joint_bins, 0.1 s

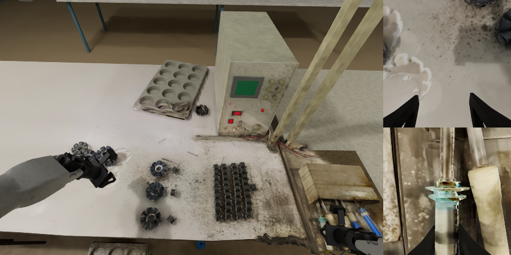R joints -27 -79 88 100 -97 -5 -23, 331 -480 14, 37 -3 -93, -10 -100 -1, 23. L joints 47 71 -84 -90 53 31 18, 518 410 106, 28 -25 -93, -67 -74 0, 55. Torso joints -44. Base. Camera 155 59 861, 65 0 -76, 1 -100 0

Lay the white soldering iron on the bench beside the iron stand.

129 124 129 136 128 130 127 0 128 128 128 128 128 128 128 157 128 128 128 128
